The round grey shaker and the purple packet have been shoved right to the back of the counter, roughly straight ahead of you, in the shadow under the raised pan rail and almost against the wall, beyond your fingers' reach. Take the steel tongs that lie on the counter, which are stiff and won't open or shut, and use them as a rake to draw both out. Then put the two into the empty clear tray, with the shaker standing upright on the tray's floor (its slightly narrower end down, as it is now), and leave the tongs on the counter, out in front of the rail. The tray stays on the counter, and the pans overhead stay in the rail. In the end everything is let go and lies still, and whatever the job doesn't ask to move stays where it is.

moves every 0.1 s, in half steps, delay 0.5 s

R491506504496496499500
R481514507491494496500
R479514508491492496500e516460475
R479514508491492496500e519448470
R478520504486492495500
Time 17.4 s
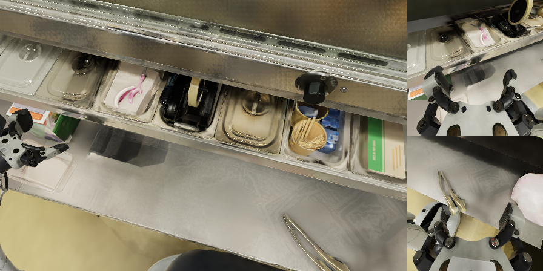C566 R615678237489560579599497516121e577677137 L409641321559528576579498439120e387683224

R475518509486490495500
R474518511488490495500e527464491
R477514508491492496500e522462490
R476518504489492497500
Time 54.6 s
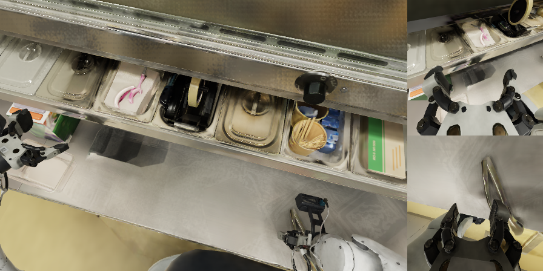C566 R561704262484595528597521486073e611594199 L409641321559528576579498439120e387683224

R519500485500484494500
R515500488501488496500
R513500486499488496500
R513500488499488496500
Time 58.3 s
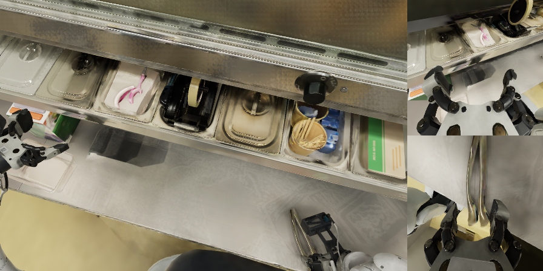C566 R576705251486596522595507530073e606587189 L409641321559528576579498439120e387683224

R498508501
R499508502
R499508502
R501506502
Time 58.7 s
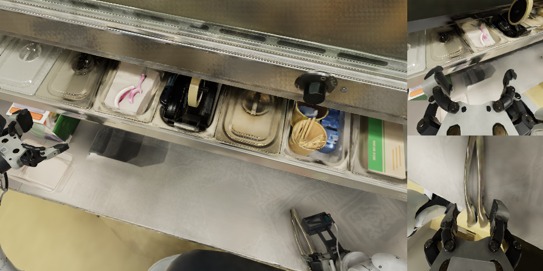C566 R576706251487596523596506529073e607587190 L409641321559528576579498439120e387683224

R501506504
R501508504
R499508502
R499508502
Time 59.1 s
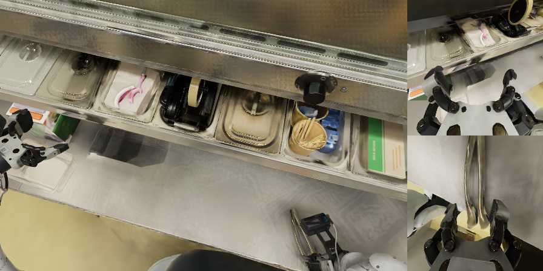C566 R576708251487596523596506529073e607588191 L409641321559528576579498439120e387683224

R499508502
R501506502
R501506504
R501508504
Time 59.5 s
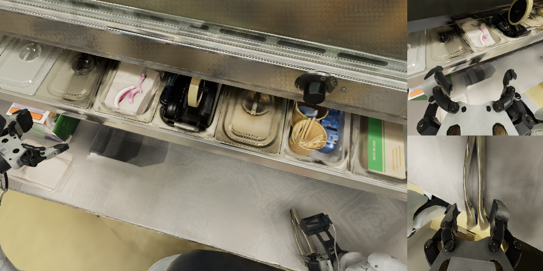C566 R576709251487596523596506529073e608589192 L409641321559528576579498439120e387683224

R499508502
R499508502
R499508502
R501508504
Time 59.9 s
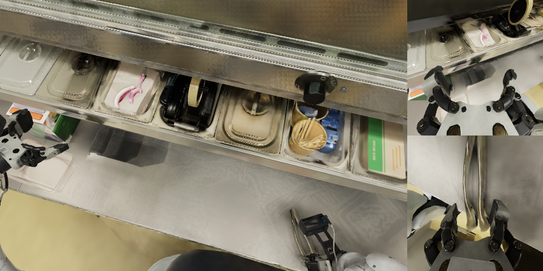C566 R576710251487596523596506529073e608590192 L409641321559528576579498439120e387683224

R501508504
R501506504
R499506502
R499506504
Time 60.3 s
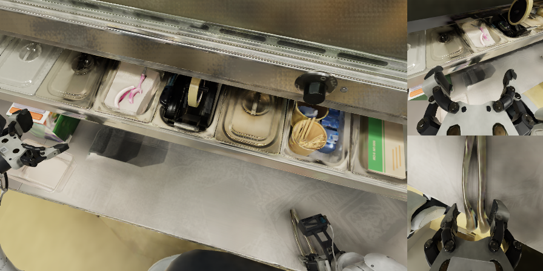C566 R576712251487596523596506529073e609591193 L409641321559528576579498439120e387683224

R501506502
R501504502
R501504502
R501506502
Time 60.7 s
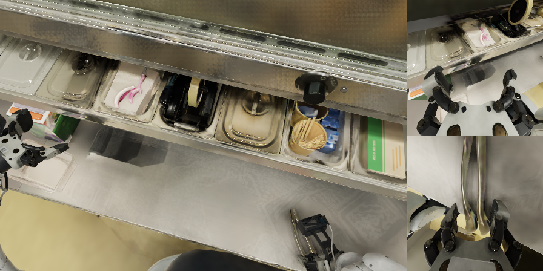C566 R576713251487596523596506529073e610591194 L409641321559528576579498439120e387683224

R501506504
R499504504
R499504504
R500500500
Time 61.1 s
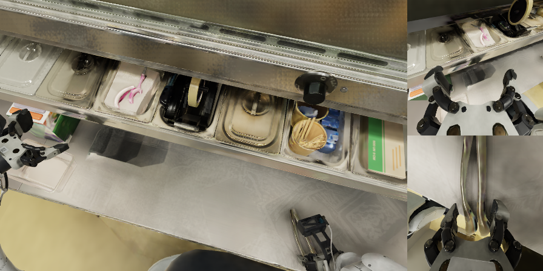C566 R576714251487596523595506529073e610592195 L409641321559528576579498439120e387683224

R500500500
hold
hold
hold
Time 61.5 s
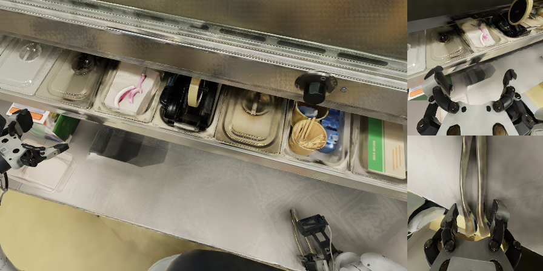C566 R576715251487596523595506529073e610592196 L409641321559528576579498439120e387683224

hold
R498498501
R498498501500500500460
R500498500500500500460
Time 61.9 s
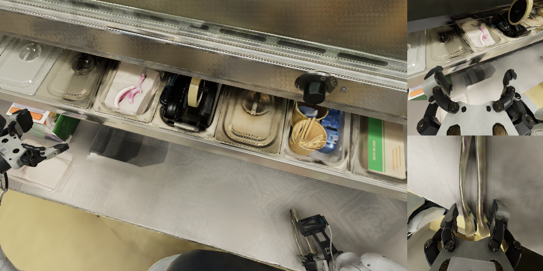C566 R576715251487596523596506529073e610592195 L409641321559528576579498439120e387683224

R499500498500498500460
R500500500500500500460
R500500500500500500460
R500500500500500500460
R500496500
R500492500
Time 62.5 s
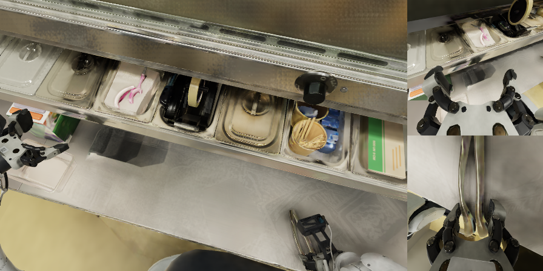C566 R576714251487596523596506529061e610592195 L409641321559528576579498439120e387683224

R500486500
R502480501
R502486501
R503494503
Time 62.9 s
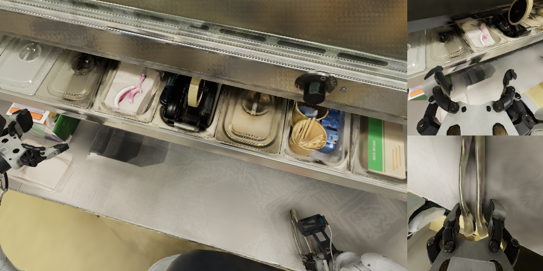C566 R576714251486596523596506529060e610592195 L409641321559528576579498439120e387683224

hold
hold
R495498512498504501490
R492498523499510502490
